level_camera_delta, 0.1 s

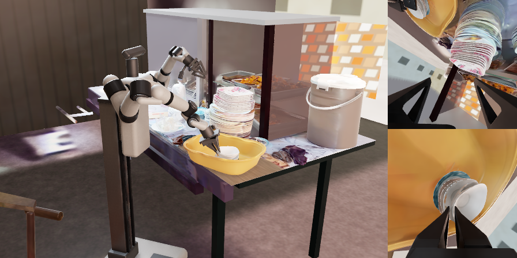R 115 715 1650, 48 87 -5, 87 -49 -11, 11. L 55 425 2014, 74 63 -25, -3 40 92, 89. Camera 799, 0 34 94, 100 0 0

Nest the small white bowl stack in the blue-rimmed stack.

R500501500500500500515 L500500500500500500499
